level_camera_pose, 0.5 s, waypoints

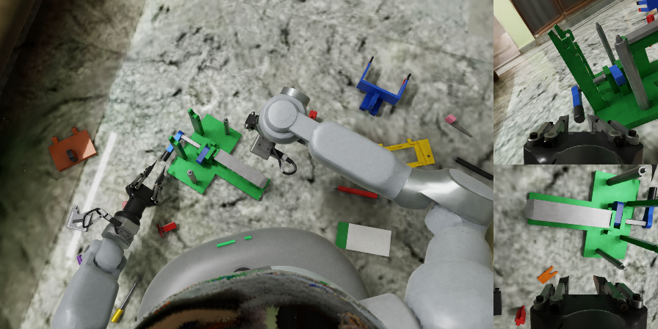R 26 1087 358, -16 96 23, -89 -24 40, 37. L -244 1197 292, 34 35 87, 75 47 -48, 27. Camera 1261, 0 97 24, 100 0 0
R506772339484596523411476540037 L439799323534535587575547452027

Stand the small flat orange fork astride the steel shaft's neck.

R517785347493599509446488583042 L439799323534534587575546453027
